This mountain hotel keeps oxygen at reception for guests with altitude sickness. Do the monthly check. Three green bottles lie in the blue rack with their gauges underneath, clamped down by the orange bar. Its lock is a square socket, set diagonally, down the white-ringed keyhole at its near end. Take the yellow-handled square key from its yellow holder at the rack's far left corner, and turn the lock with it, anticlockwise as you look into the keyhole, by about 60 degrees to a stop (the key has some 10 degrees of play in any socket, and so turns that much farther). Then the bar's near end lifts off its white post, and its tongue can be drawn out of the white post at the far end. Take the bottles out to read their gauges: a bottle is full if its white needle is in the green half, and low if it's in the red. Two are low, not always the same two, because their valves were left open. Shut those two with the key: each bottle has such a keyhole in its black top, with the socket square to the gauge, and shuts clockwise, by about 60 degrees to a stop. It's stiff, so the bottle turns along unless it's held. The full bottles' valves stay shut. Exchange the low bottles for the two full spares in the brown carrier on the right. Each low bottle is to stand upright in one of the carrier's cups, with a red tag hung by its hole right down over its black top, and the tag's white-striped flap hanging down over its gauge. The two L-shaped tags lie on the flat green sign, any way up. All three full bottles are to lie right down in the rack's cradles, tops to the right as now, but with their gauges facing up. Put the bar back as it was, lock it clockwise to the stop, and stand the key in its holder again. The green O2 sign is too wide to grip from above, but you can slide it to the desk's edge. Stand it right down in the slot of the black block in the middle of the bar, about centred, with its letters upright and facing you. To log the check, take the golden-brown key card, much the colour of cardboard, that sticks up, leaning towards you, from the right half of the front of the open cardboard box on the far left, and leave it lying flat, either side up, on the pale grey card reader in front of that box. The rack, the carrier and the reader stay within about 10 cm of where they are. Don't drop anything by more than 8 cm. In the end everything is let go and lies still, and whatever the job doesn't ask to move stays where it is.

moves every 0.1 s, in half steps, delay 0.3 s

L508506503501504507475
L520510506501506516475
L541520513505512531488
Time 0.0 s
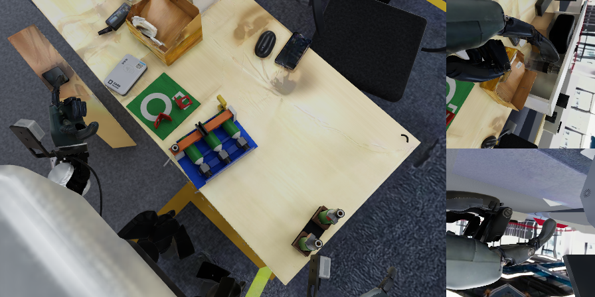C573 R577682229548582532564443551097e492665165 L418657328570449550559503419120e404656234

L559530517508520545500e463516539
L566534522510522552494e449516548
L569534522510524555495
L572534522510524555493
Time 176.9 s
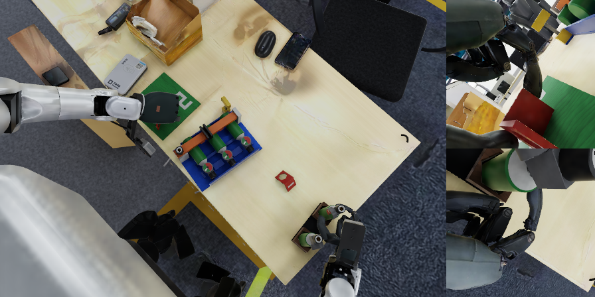C573 R571707270450531581585498553033e532668183 L456718345507588548401500514035e383642318

hold
hold
hold
hold
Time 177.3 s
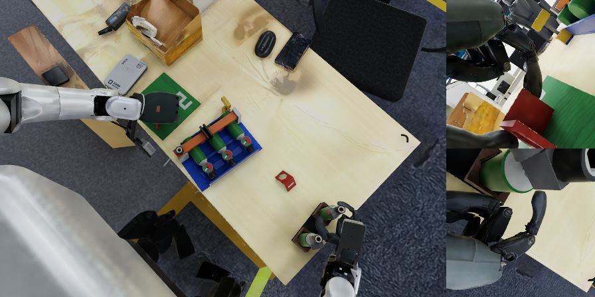C573 R571707270450531581584498554046e532668183 L456718345507588548401500514035e383642318

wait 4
R507490487
R516482476
R527476456
R532472444
R540448449487508504500
R543426461473514510500
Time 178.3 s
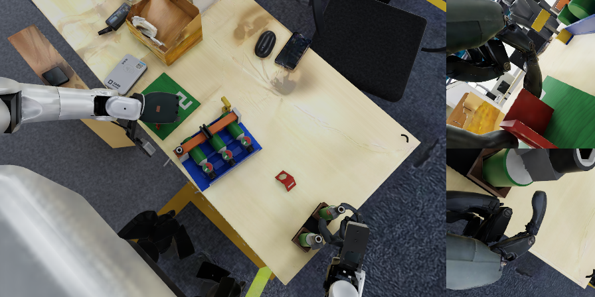C573 R574703267449530581584498554046e532668179 L456718345507588548401500514035e383642318

R527412485467514504500
R513414502466512497500
R477434537473504479500
R447454566478494463500
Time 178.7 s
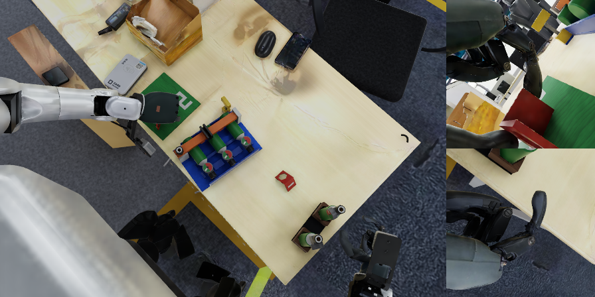C573 R582688260455545577589512545046e531668173 L456718345507588548401500514035e383642318

R426466582480488457500
R423468584485486453500
R420472587485484453500
R420472587482486453500
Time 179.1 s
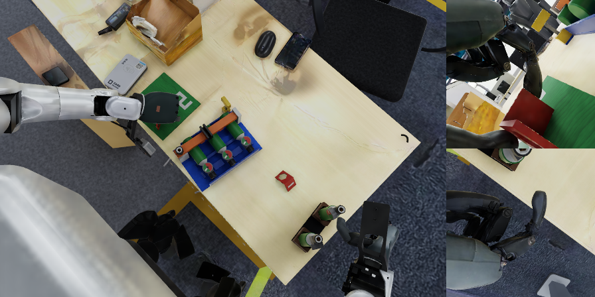C573 R572680271466567566588499547046e530668178 L456718345507588548401500514035e383642318

R432490576482488462500
R442508566483490472500e470490563
R460540539482494487505e464494546
R460562525483496503505
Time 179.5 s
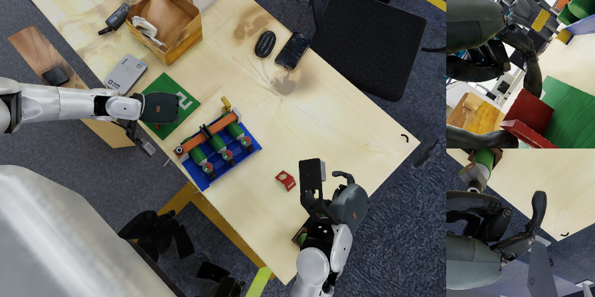C573 R555678288485584552578478559046e527668188 L456718345507588548401500514035e383642318

R474582511482500507505
R480588508482500510500
R483590506479500510505
R483588506479500510505
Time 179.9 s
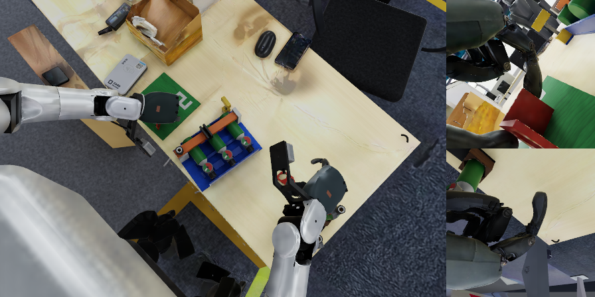C573 R548690293487591539576483563049e523666197 L456718345507588548401500514035e383642318

R487564504487500507505
R491542506491500506500
R497520503
R500502503
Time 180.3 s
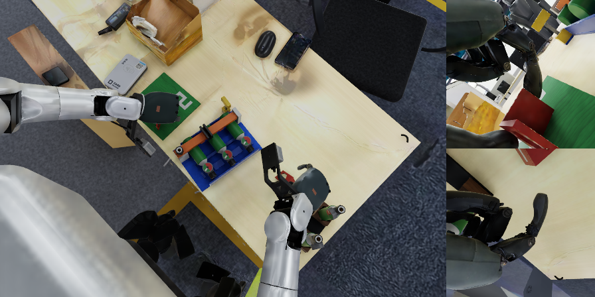C573 R545708294482595526576497565052e522665201 L456718345507588548401500514035e383642318

hold
hold
R507514501
R514528503
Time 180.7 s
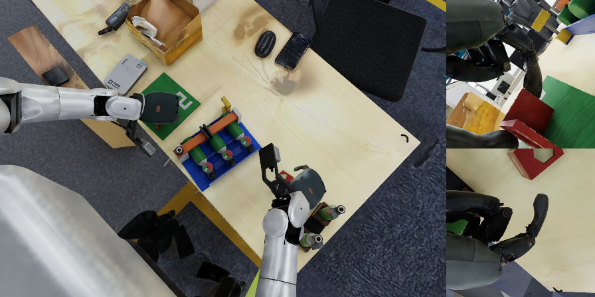C573 R544710294480595524576500565052e522664204 L456718345507588548401500514035e383642318

R513532502
R507530501
R503528500
R501526501
R501514501499500499460
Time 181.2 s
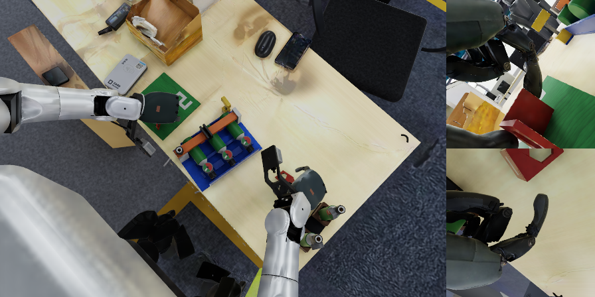C573 R546716294480595524576499565052e523663206 L456718345507588548401500514035e383642318

R500504500499500499460
R500500500500500500470
R500500500500500500473
R500500500500500500473
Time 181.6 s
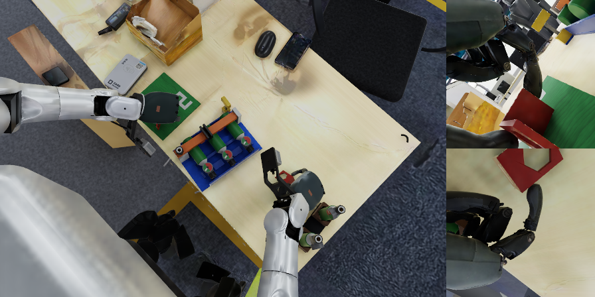C573 R547720294480595524576499565031e524662207 L456718345507588548401500514035e383642318

R500502500500500500473
hold
hold
hold
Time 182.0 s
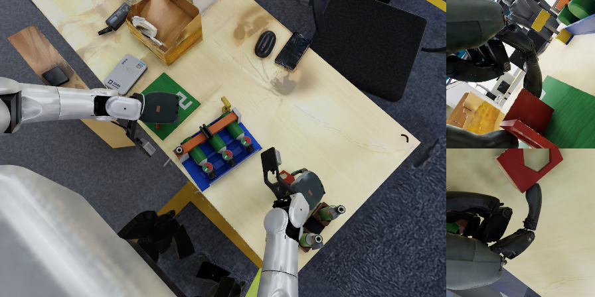C573 R547720294480595524576499565031e524662207 L456718345507588548401500514035e383642318

hold
R499488501
R497478503
R496468501
R494464500
R494468500
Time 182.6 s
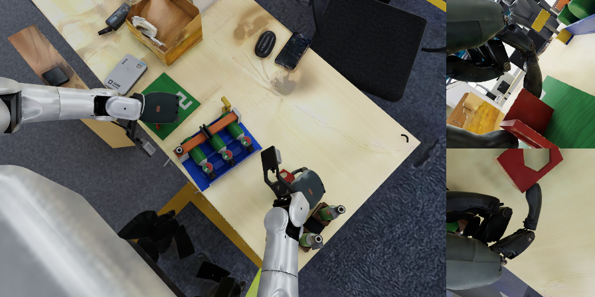C573 R546716295480595525576499565031e523662207 L456718345507588548401500514035e383642318

R496476499
R497490497
hold
R500504497
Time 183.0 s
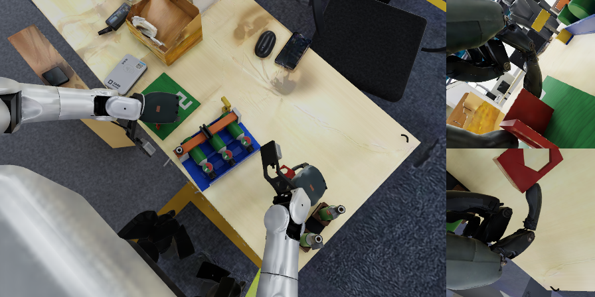C573 R545710296480595525576499565031e523663206 L456718345507588548401500514035e383642318

R500502497
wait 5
R497484497504498504490
R493466496508496509490
R489428491518492516490
R482398487525486523490
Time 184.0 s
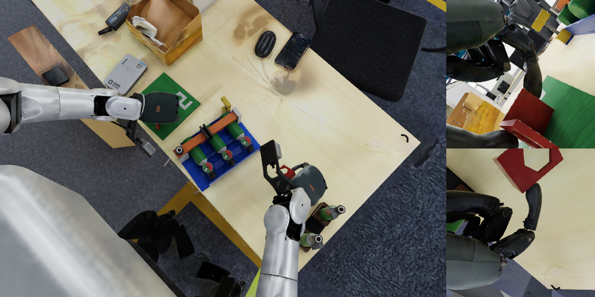C573 R544708296479594525576499565031e522663204 L456718345507588548401500514035e383642318

R486394474528490523490
R492402463527496521490
R505432431524510513490
R519458403523526503490
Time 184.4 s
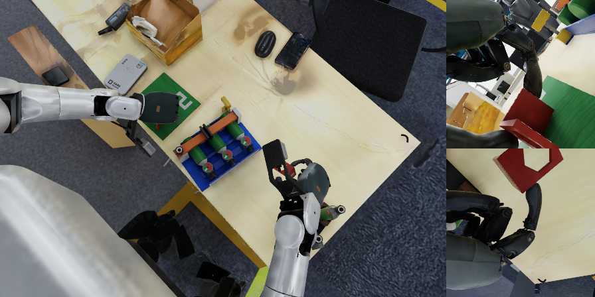C573 R541689294463585538571499571031e521666196 L456718345507588548401500514035e383642318

R526480381520534503490
R529486373518536502490
R528488371516538502490
R525488371517538503490
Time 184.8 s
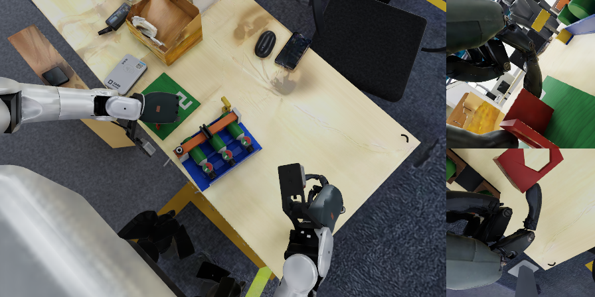C573 R545676277466573559581490558031e514669180 L456718345507588548401500514035e383642318

R525496386516534504490
R523504398514530509490
R526536444510520521490e469486474
R526568483504512533490
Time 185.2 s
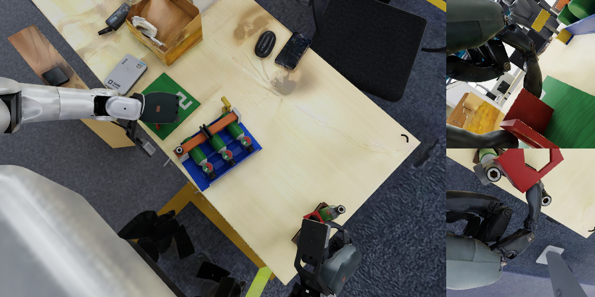C573 R552672252484563576593485532031e503667162 L456718345507588548401500514036e383642318

R516564507501506521490
R506548514501502507490
R501534513
R501522510e516504499
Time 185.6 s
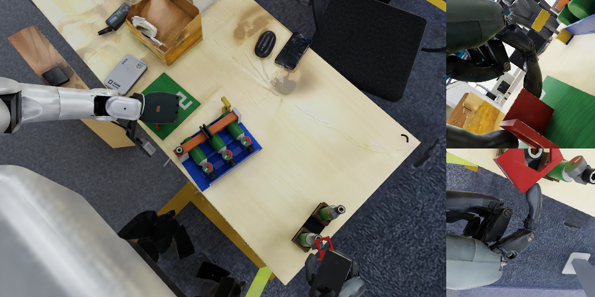C573 R557682245483558580598499522031e498665157 L456718345507588548401500514036e383642318

R501510507e517502494
R506502500
hold
hold
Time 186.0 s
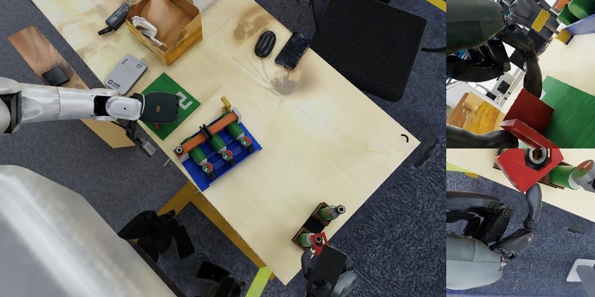C573 R557688246482557580598501521031e499666158 L456718345507588548401500514036e383642318

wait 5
R499504504
R497508508
R497508508
R499502504
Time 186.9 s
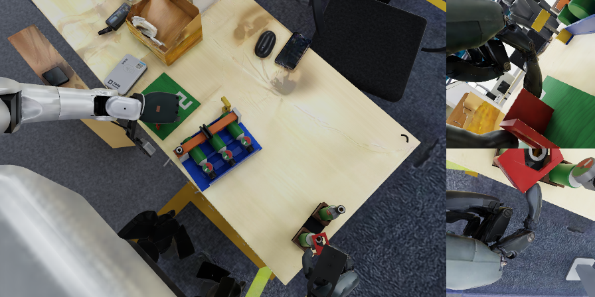C573 R557688247482557580598500521031e500666158 L456718345507588548401500514036e383642318

hold
hold
R499504501
R499506501
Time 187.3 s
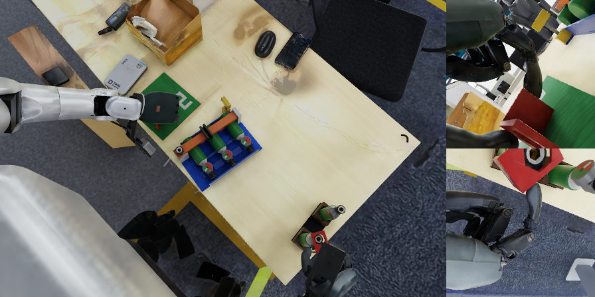C573 R557689248482557580598500521031e500666159 L456718345507588548401500514036e383642318

R500510500
R500510500
R500512500e514502492
R500512500e518502490
R503512497
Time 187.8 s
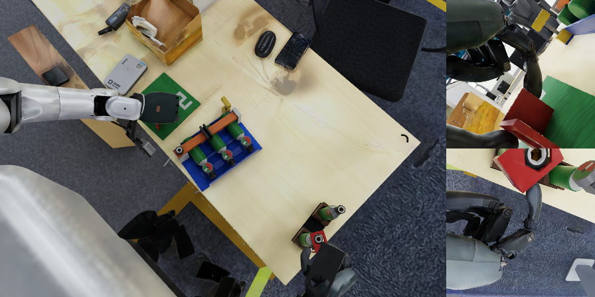C573 R557690248482557580598500521031e501666159 L456718345507588548401500514036e383642318

R500510500
R500506500
hold
hold
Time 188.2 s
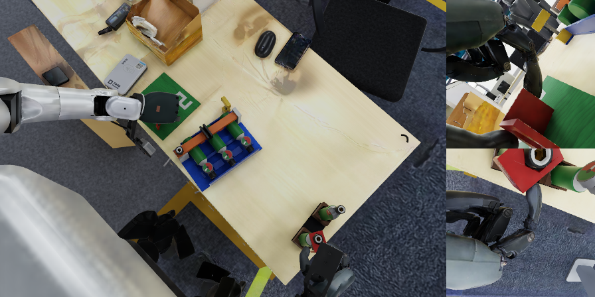C573 R557692248482557580598500521031e502666158 L456718345507588548401500514036e383642318

hold
R500502500501498499528
R500502500501498499528
R500502500500500500519
R500500500500500500505
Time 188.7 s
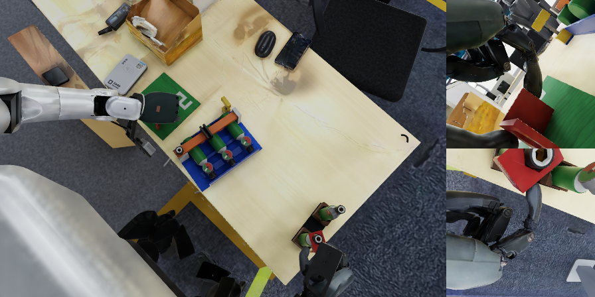C573 R557692248482556581598500522031e503666158 L456718345507588548401500514036e383642318

hold
hold
hold
R503488492 L500484500
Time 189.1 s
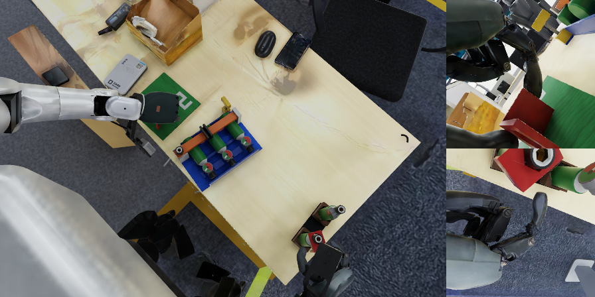C573 R557693248482557580598500522049e503666157 L456718345507588548401500514036e383641318

R504476482 L500466500
R504460470497500497500 L510446496494498500490
R503446466497498494500 L520436492489494500490
R494444503497492475505 L557436475469484500490
R483450539496488453505 L585442458449474500490
R480446562498486446506 L605440450445472495490
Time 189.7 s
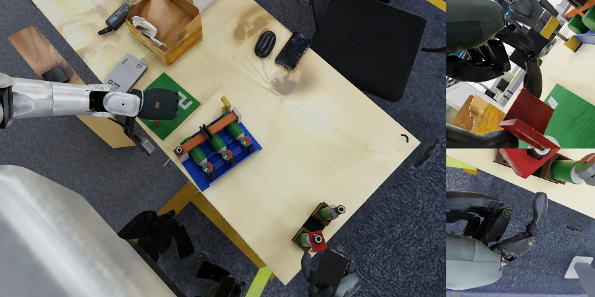C573 R558684243483557580598497522049e503666155 L457709344505590544401500511036e382639320

R481446569499484445505 L604442451446472497490
R483446573498484443506 L604444454445472498490
R484446572498486443505 L604444454445470498490
R484444572500486443505 L602444455445470498490
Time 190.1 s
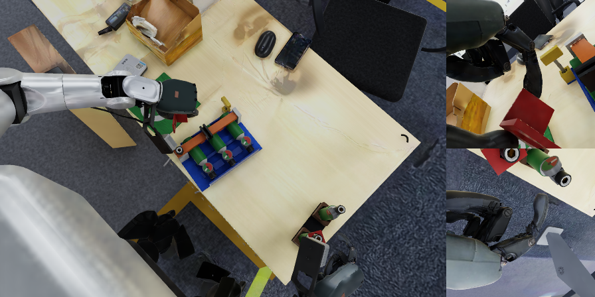C573 R553673256500564577584459535053e507667158 L478696333498600500401498487036e393642320

R481444572499484442505 L602446453445470498490
R481444572498484443506 L601446454445468498490
R484444572498484443505 L601446451443470497490
R484446569499486445505 L599446450442470498490
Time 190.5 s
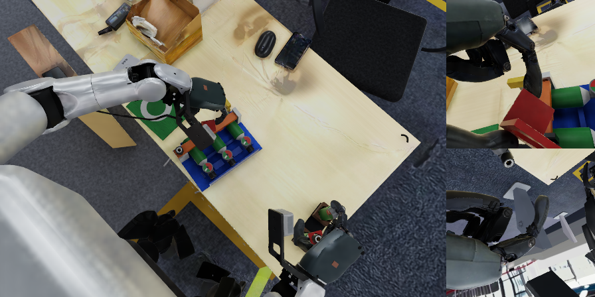C573 R549663269517563576559432543057e513669167 L495687325501593464405490469036e409647317

R484448566499486448500 L599446450443470500490
R490462549499490462500e575490539 L599446447443470500490
R497472531499494476500e573488526 L599446447442470498490
R511486511500500486500 L598446448442470498490
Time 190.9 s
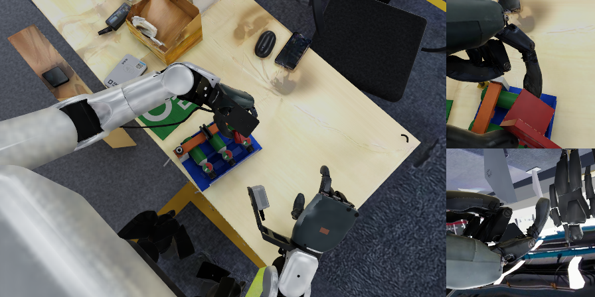C573 R545654283532555577523416550060e523669176 L515676315514571431414474456036e427651308

R504494504 L598448448441470500490
Re524494499 L595448448443472500490
Re530492499 L589450448446474500490
R507500499 L561472465466484503490
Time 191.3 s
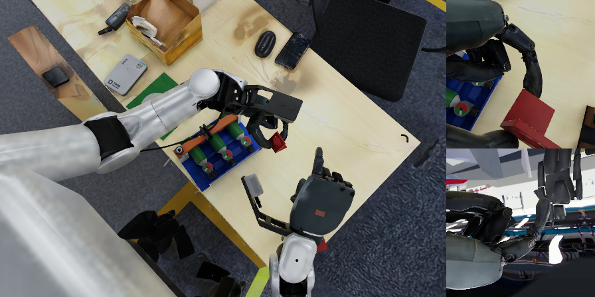C573 R544650287536551578513414550061e532668181 L535666305533537413425454452036e443649299

L540480475479490501490
L520488489489494500490
L506496494e500496508
Le496498513
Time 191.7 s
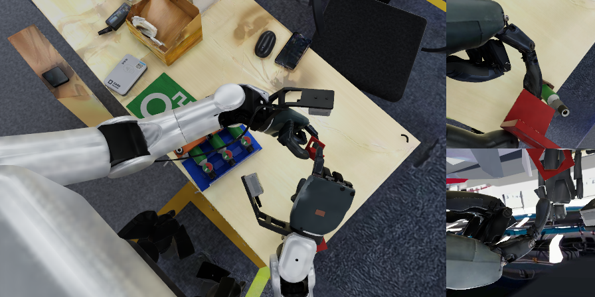C573 R544650287536551578513414550061e535667181 L549659297546511412432441457036e451645296

hold
hold
hold
hold
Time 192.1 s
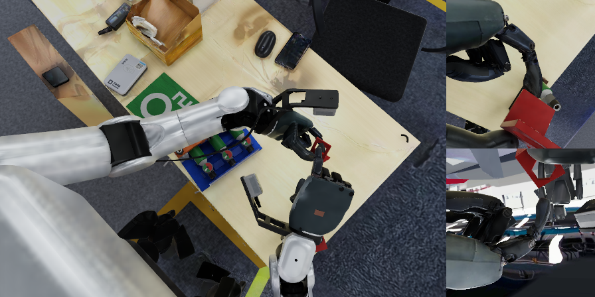C573 R544650287536551578513414550061e535667181 L550658297546509412432440458036e451645296

hold
R507496513496500501500
R513494527494502503500
R517494540497502503500
R517500545497502503500
R515506538e517488537
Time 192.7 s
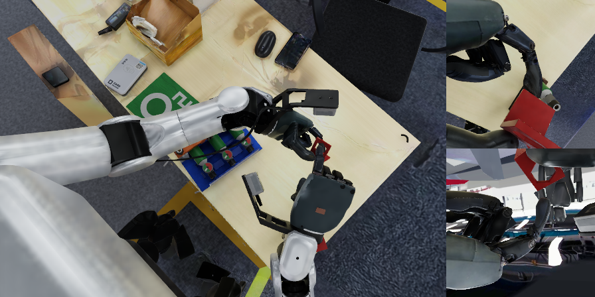C573 R545650289536554576514416552061e536667183 L550658297546509412432440458036e451645296

R511510531e518488527
R510504516501500499460
R503500506500500500460
R497496503500500500461
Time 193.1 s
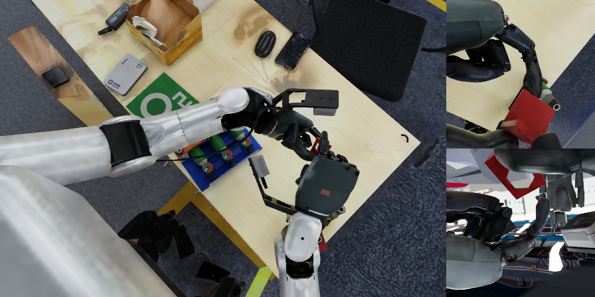C573 R549652296536555575516417553061e537665189 L550658297546509412432440458036e451645296

R496496501500500500461
R497496500500498500461
R497496500
R497496500
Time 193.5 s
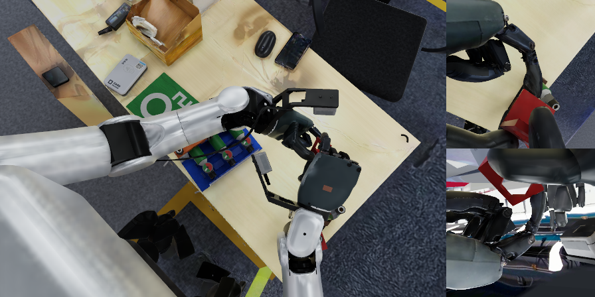C573 R549653297537556575516417554043e539664191 L550658297547509412432440458036e451645297

R499496501
R499498501
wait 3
L500502500500500500527
L500502500500500500527
L500502500500500500523
L500500500500500500507
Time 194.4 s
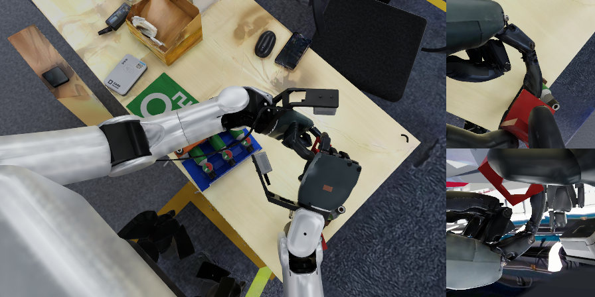C573 R549653297536556575516417554043e539664191 L550658297546509412432440458036e451645297

hold
hold
hold
R506508492499506507490 L493498513
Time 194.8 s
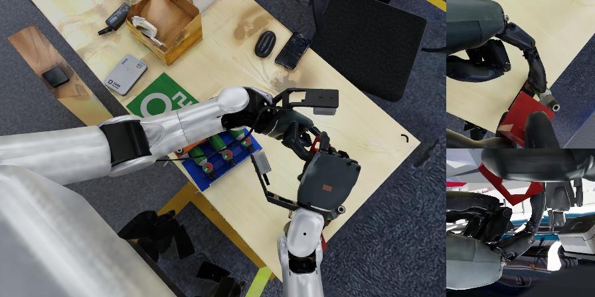C573 R549652297536555575515417554043e538665190 L550658297547509412432440458050e451645297

R509516486496508513490 L486496528
R514534469490514530490 L469498551503502500500
R524546456486520542490 L454498565507506499500e463494559
R524556448483522548490 L429522556528518495500e442496569
R526560444483524551490e429518474 L409542542547532490500
R524562442484524552490e420516481 L402554535550536490500
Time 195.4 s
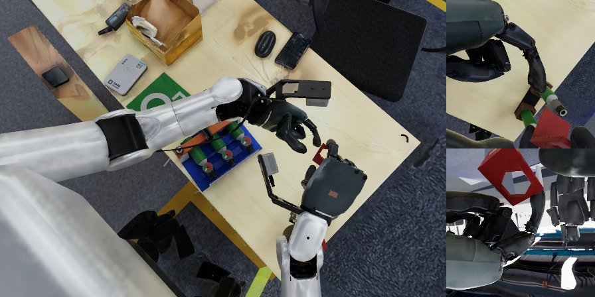C573 R553657292531566568537425556043e534666188 L544658305544510411431441459050e446645303

R512564446484522555490 L402552535548536489500
R520560446483524554490 L401552533547538490500
R523556446484524552490e442500512 L401552533547536490500
R522554453487520544490e443498519 L401550530548536489500
